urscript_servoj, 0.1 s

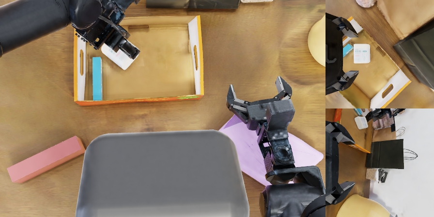R joints 40 -8 0 -118 -5 2 4, 357 -225 149, 95 14 -27, 15 -99 0, 107. L joints -73 23 -99 -69 96 59 16, 478 99 90, 13 -12 -98, -65 -76 1, 100. Camera 85 -6 1082, 21 -1 -98, -2 -100 0
servoj([0.6907, -0.1432, -0.0018, -2.0635, -0.0923, 0.0370, 0.0718]) # right
rq_move(0) # right
servoj([-1.2759, 0.3999, -1.7274, -1.2086, 1.6815, 1.0243, 0.2745]) # left
rq_move(16) # left

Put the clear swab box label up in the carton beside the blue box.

servoj([-1.2627, 0.3833, -1.7409, -1.1742, 1.6544, 1.0055, 0.2440]) # left
